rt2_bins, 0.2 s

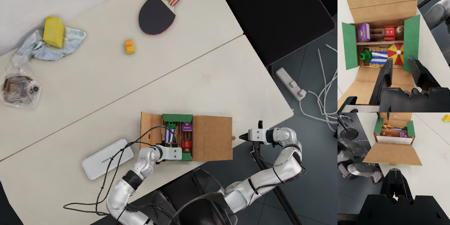R 148 -293 100, 40 68 -62, 86 -51 -1, 0. L 244 -22 60, -14 -43 -89, -87 49 -10, 34. Camera 223 -8 1354, 12 -7 -99, -50 -87 0

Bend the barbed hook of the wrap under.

0 128 131 119 129 127 126 255 128 128 128 128 128 128 150
